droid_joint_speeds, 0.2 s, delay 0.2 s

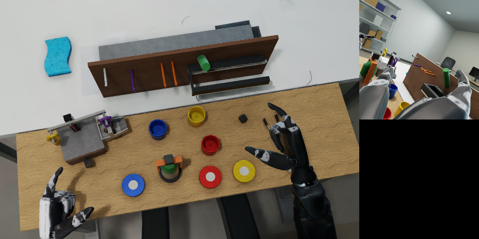R joints -3 -9 0 -15 8 -12 5, 399 -140 205, 38 89 24, 77 -45 45, 92, tips 6 75 176, 8 181 181, -6 95 121, -25 98 124, -43 98 120. L joints 13 20 10 -17 -31 -12 -12, 323 266 161, 30 -84 45, 88 43 21, 93, tips 4 92 166, 3 203 159, 14 112 108, 34 115 106, 51 120 104. Camera 182 60 1021, 31 -4 -95, -13 -99 0

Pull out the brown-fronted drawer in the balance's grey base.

[0.00, 0.00, 0.00, 0.00, 0.00, 0.00, 0.00, 0.00, 0.000, 0.000, 0.000, 0.000, 0.000, 0.000, 0.000, 0.000, 0.000, 0.000, 0.000, 0.000, 0.000, 0.000, 0.000, 0.00, 0.13, 0.04, -0.09, 0.32, 0.08, 0.04, 0.00, 0.000, 0.000, 0.000, 0.000, 0.000, 0.000, 0.000, 0.000, 0.000, 0.000, 0.000, 0.000, 0.000, 0.000, 0.000]
